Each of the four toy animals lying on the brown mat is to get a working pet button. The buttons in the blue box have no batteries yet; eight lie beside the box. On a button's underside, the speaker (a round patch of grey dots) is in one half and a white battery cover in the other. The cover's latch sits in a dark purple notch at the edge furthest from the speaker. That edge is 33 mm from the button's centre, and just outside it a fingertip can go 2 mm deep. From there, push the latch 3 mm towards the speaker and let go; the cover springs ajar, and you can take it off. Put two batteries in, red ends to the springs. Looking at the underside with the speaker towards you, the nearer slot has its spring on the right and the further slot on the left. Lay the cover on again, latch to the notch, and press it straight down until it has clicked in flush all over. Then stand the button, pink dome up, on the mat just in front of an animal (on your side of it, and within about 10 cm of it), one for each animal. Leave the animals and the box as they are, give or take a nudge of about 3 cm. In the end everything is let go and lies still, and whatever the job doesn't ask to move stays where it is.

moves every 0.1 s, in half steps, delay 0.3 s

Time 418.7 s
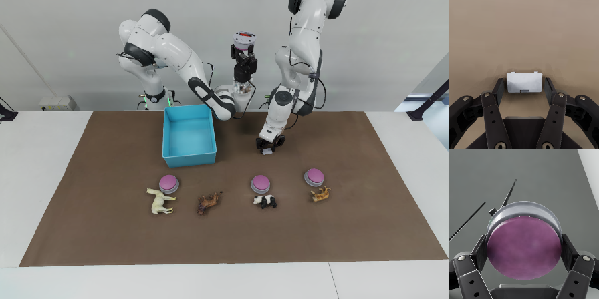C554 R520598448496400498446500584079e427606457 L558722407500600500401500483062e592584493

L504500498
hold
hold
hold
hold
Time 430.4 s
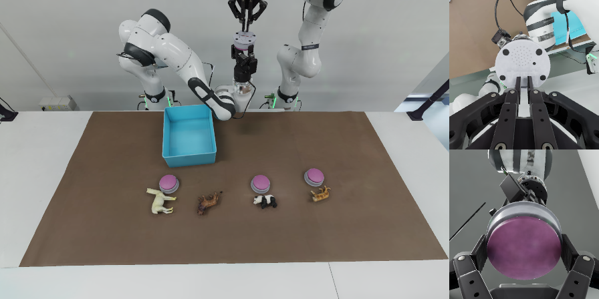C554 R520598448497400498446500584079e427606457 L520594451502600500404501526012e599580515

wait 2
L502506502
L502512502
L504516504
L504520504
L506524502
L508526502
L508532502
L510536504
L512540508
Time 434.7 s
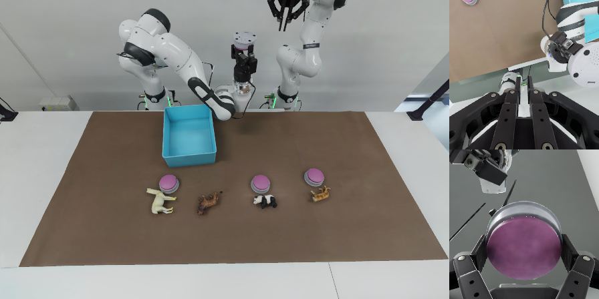C554 R520598448497400498446500584079e427606457 L551589442501600500403501526012e608580520

L496498498
L498498498
L498498498
L498498498
L498498498
L496498498
L498498498
L498498498
L498498496
L498498496
L498498496
L498498498
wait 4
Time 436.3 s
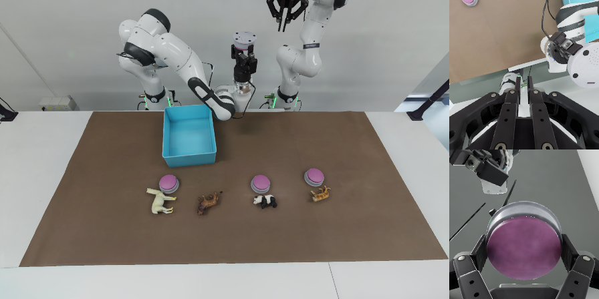C554 R520598448497400498446500584079e427606457 L550589442502600500404502527012e609580520

hold
R504484512486498504490 L516508496502498500540
R508468522472498509490 L532516491502498500540
R515466542448498519490 L556528479502500500540
R521468560425498530490 L577542474502502500540
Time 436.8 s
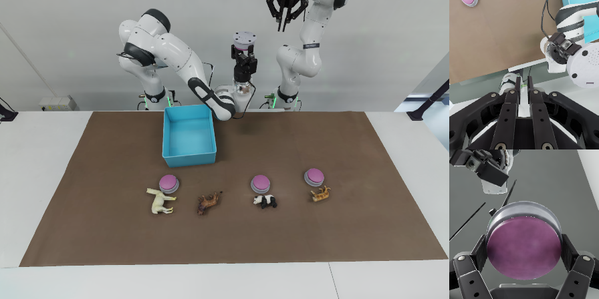C554 R520598448497400498446500584079e427605457 L550589442502600499404502526013e608580520

R521484570411500538490 L603558468500504500540
R520494574405502540490 L621568464498504502534
R519512568403502540490 L633574465498504504521
R519526562405502540490 L639578467498504506508
R515544546407504538490 L627576473498506506500
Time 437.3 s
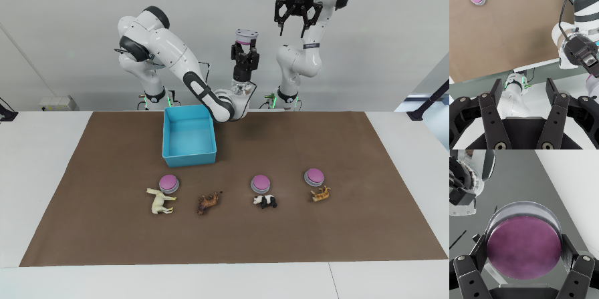C554 R522596453506404528443520579079e425602459 L561593435504600501403503524073e611581520

R511558534409504538490 L612572478498506506500
R504572514409504538490 L590562484498506504500
R498582498409504538490 L576554488496506504500
R490590478409504538490 L560544491496506502500
R485596464409504536490 L552538493496506502500
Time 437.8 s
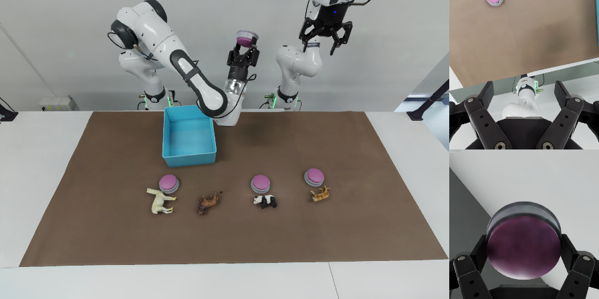C554 R524606460526442577433547558079e420596465 L586605426503600502403502523088e618582525

R477600446411504536490 L536528501496506504500
R473602431411504536490 L524520506496506504500
R466604413411504536490 L514516510496506504500
R460606399411504536490 L510512512496506504500
R452604383413504534490 L510512510496506504500
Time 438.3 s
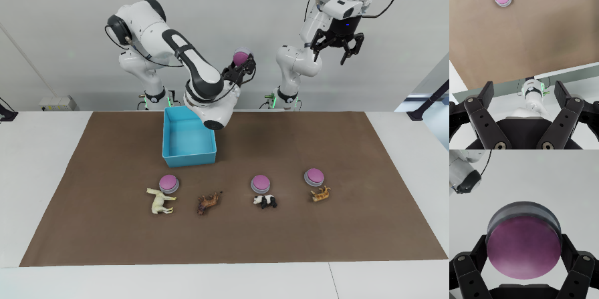C554 R521624453533491594422554533079e419595466 L593609423503600502403502523088e620583527

R447600373413504534490 L510512510496506504500
R443594363415502532490 L508512512498504502500
R439590357417502530490 L506508512
R435580351421502530490 L502506508
R433574347421502528490
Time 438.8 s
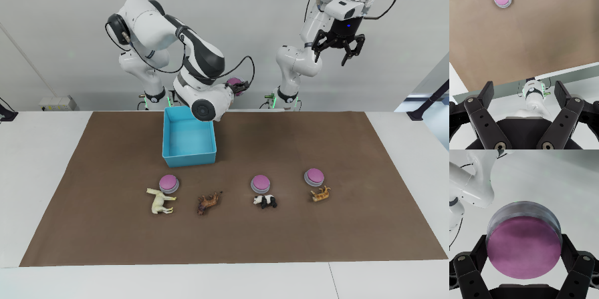C554 R513646433530548582410543508079e419595466 L594610423502600501403502525088e621583528

R429566345423502528490 L496500498
R425558342423500528490 L496498496
R419550342427500529490 L498498496
R417546344431500529490 L500498494
R415550348439500525490 L502498494
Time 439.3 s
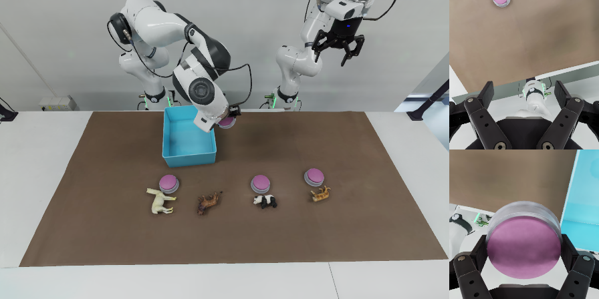C554 R503664404518586547403523494079e421596466 L595611425501600500403501526088e623584531

R413558350448500523490 L500498494e504500492
R421582366464500515490 L500498494
R428606377478500510490e519534462 L498498494
R442624403488498506490e521542456 L496498496
R452632421492496506490 L496498496
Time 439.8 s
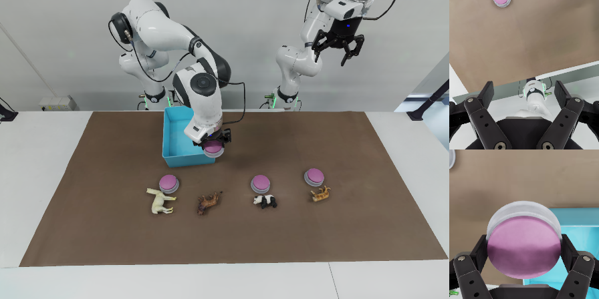C554 R491676374504599510401504491079e422597465 L595611424502600500403502526088e623584531

R471618449494496504490 L498496498
R481598468494496502490 L498496500
R484570482494494502490
R484550490494494502490 L502498504
R482532492496494502490 L502500504
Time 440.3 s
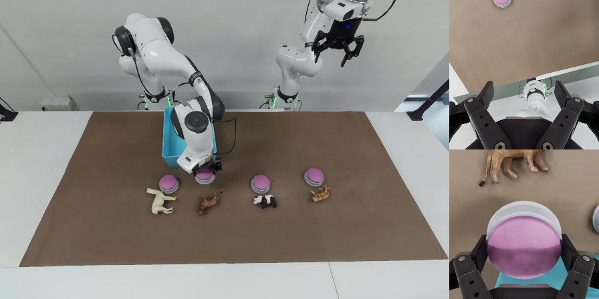C554 R483702359501600505400501492079e426605457 L595611424502600500404502526088e623584530

R480524494494496502490 L502500504
R482510494494496502490
R480498494494496502490
R480490494496496502490
R482484494494496502490
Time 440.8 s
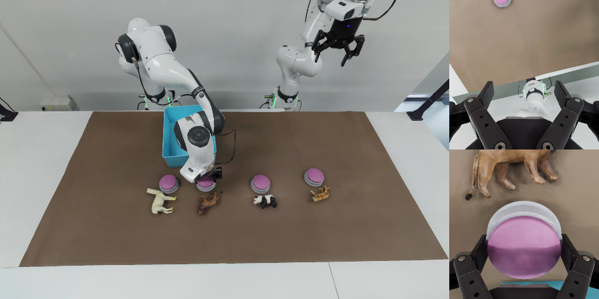C554 R483714358501600505400501492079e427610453 L595611424502600500403501526088e623584529

R482484492494496502490
R482484492494496502490
R482484496
R486486502
R492486506
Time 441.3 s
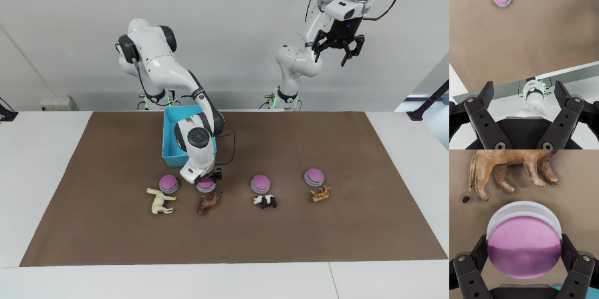C554 R483716357501600504400501491079e428610453 L595611424502600501403501526088e623584529

R496490508
R498494508
R498500504
hold
R500504498
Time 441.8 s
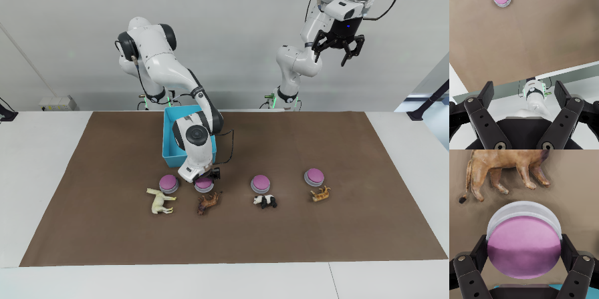C554 R481714357500600502400500490079e427608454 L595611424502600501403502526088e623584529

R500502498
hold
R502502496
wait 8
R502512496
R502522496
R502524496
R502528498
R500528498
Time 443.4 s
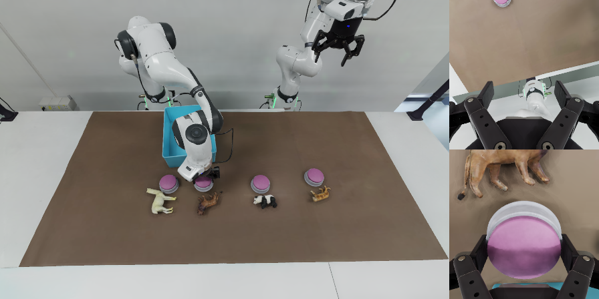C554 R481714357500600502400500490079e427608455 L595611424502600501403502526088e623584529

R500524498
R500522500
R500520500
R500518500
R500518500
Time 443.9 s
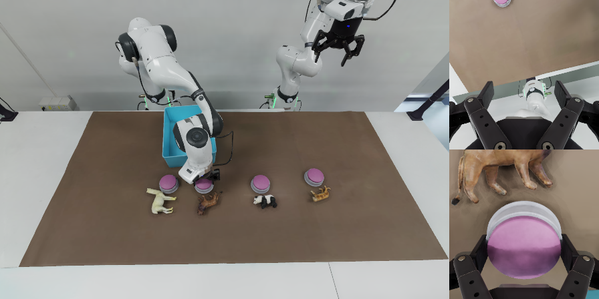C554 R481718357500600502400500490079e428609454 L595611424502600501403502526088e623584529

R500514500
R500510502
R500508502
R500506502
R500504502
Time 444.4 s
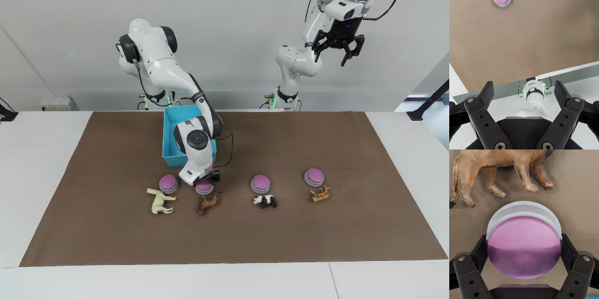C554 R481720357500600502400500490079e428610453 L595611424502600501403502526088e623584529

R500506502
R500504502
R500504502
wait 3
R500500502500500500514
R500500502502500500508
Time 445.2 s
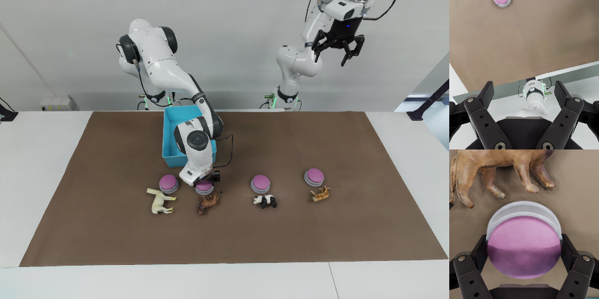C554 R481721357500600502400500490079e428611453 L595611424502600501403502526088e623584529

R500500502502500500508
R500500502502500500505
hold
hold
hold
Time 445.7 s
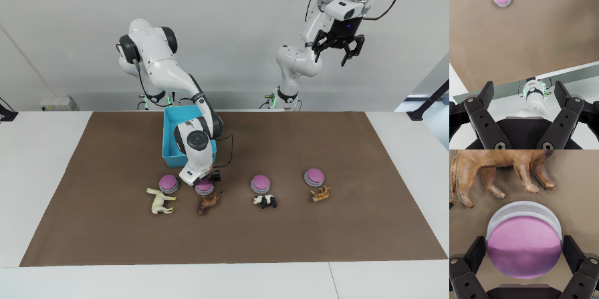C554 R481721357500600502400500490087e428611453 L595611424502600501403502525088e623584529

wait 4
R500478498
R500454496
R500414496
R500380498
R482348516
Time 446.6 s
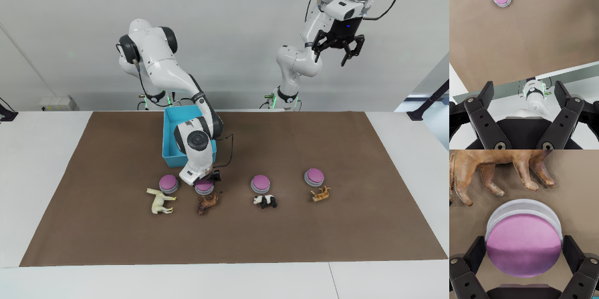C554 R481720357499600503400500490087e428610453 L595611424502600501403502525088e623584529

R463330531
R429340561
R402356584
R382376606
R372388621
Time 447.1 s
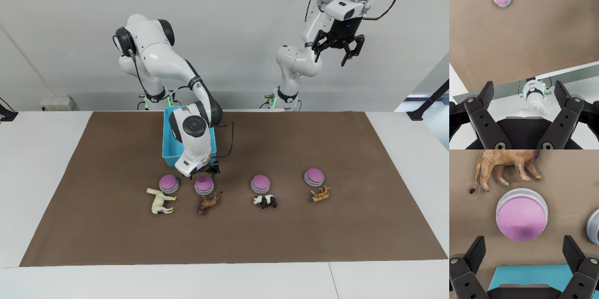C554 R479699357499600503400500490087e425604458 L595611424502600501403502525088e623584529

R376400619
R384410614
R402426598
R416440584
R431454569
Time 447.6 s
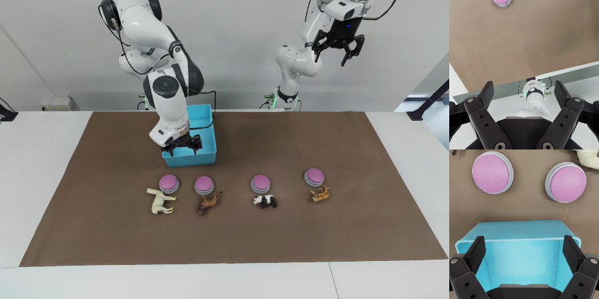C554 R461676371500600504400500490087e413588475 L595611424502600501403502525088e623584529

R441464557
R457478539
R469488527
R480496518
R482500514
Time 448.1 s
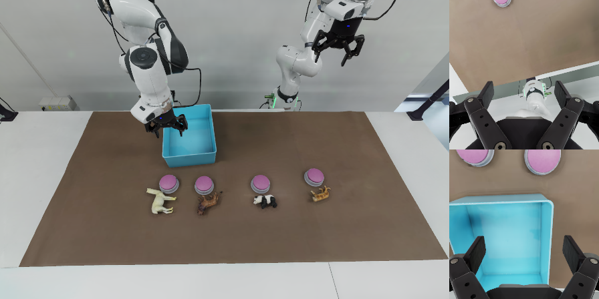C554 R449665383500600504400500490087e405582490 L595611424502600501403502525088e623584529

R484498512
R484498512
R486496510
R492494508
R498496506
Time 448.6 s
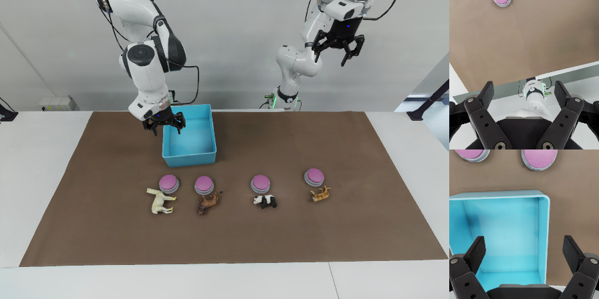C554 R447665384500600504400500490087e404581492 L595611424502600501403502525088e623584529

hold
R504502498
R504504494
R502504494
R502502494
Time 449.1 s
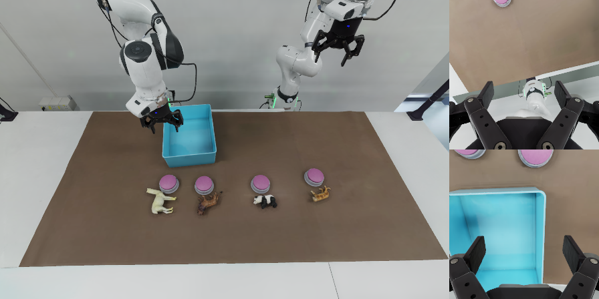C554 R445664386500600503401500490087e403581494 L595611424502600501403502525088e623584529

R502500496
R502500496
R502500496
R502500496
R502500496
R502500496
R502500496
R502500496
R502500496
R502500496
R502500496
R502500496
R502500496
R502500496
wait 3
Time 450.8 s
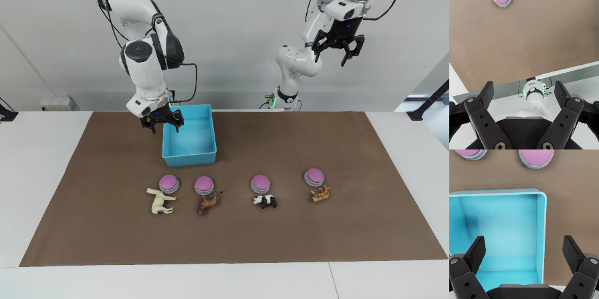C554 R445664386500600503401500490087e403581495 L595611424502600501403502525088e623584529

hold
hold
hold
hold
hold
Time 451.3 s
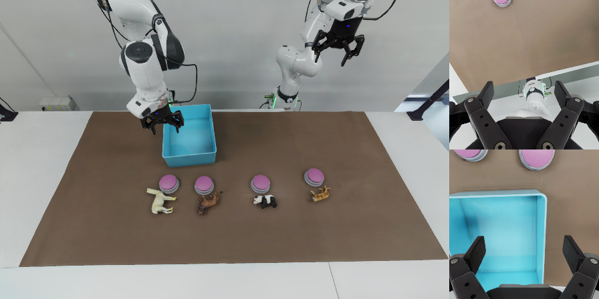C554 R446664385500600503401500490087e403581494 L595611424502600501403502525088e623584529

done
